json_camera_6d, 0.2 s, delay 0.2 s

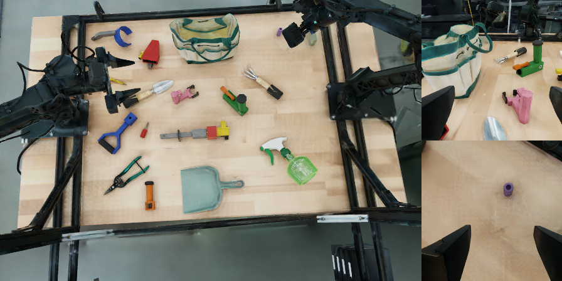R 273 -350 975, -31 -5 95, 78 -59 22, 55. L -227 -188 899, 95 -20 22, 24 96 -17, 80. Camera 986, -1 -22 -98
{"right": {"position": [0.273, -0.350, 0.975], "rotation": [-0.548, -0.806, -0.226, 0.777, -0.590, 0.221], "gripper": 0.055}, "left": {"position": [-0.227, -0.188, 0.899], "rotation": [0.181, -0.216, -0.959, 0.239, 0.956, -0.170], "gripper": 0.080}}

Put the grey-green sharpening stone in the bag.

{"right": {"position": [0.334, -0.435, 1.008], "rotation": [-0.183, -0.970, 0.163, 0.983, -0.176, 0.059], "gripper": 0.044}, "left": {"position": [-0.227, -0.188, 0.899], "rotation": [0.181, -0.216, -0.959, 0.239, 0.956, -0.170], "gripper": 0.080}}
